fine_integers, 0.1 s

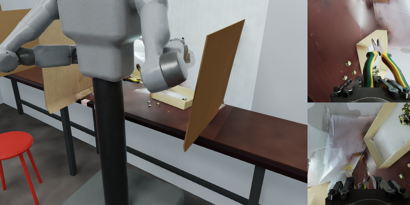R 301 -111 218, 69 54 -49, -40 -28 -87, 39. L 267 67 150, 59 -59 -55, 49 -28 82, 21. Camera -869 -678 604, 81 43 -40, 47 -89 0
30097,-11075,21795,-18958,9601,-5281,3873,26723,6692,14976,19480,9766,3642,2112

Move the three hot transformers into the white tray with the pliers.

30313,-9484,22032,-18439,10582,-3803,3730,26320,5759,15526,18848,10675,2454,0
